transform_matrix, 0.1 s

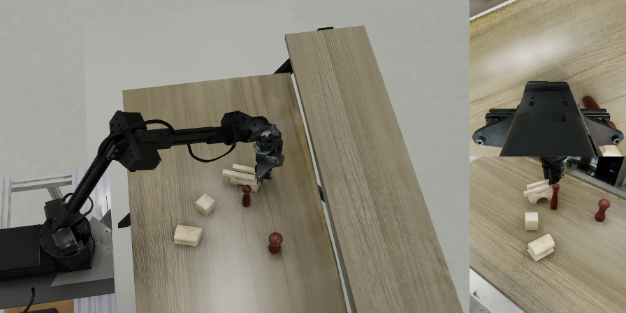R 405 104 48, 8 -2 -100, -37 -93 -1, 9. Camera 241 -554 1196, 8 52 -85, 99 -15 0
matrix: 0.924 -0.375 0.075 0.405 -0.374 -0.927 -0.022 0.104 0.078 -0.007 -0.997 0.048; gripper: 0.009

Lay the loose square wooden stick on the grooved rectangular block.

matrix: 0.927 -0.369 0.063 0.404 -0.368 -0.930 -0.023 0.104 0.067 -0.002 -0.998 0.046; gripper: 0.000
